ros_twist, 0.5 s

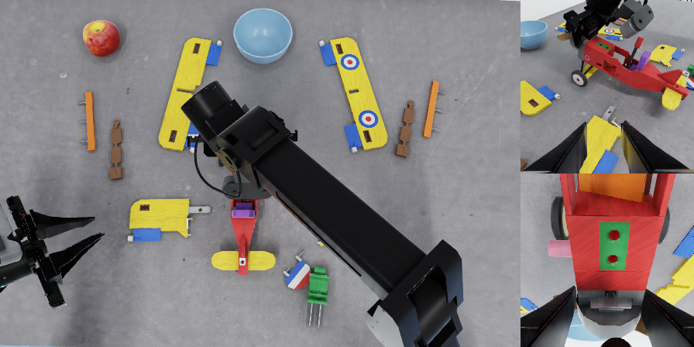R 447 23 101, 49 0 -87, -2 100 -1, 50. L 263 239 166, 49 -79 -38, -85 -53 -1, 27. Camera 145 -8 766, 32 0 -95, 1 -100 0

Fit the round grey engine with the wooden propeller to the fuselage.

right_twist: {linear: {x: 0.004, y: 0.000, z: -0.020}, angular: {x: 0.00, y: 0.00, z: 0.00}}
right_gripper: {position: 0.039}
left_twist: {linear: {x: 0.000, y: 0.000, z: 0.000}, angular: {x: 0.00, y: 0.00, z: 0.00}}
left_gripper: {position: 0.027}
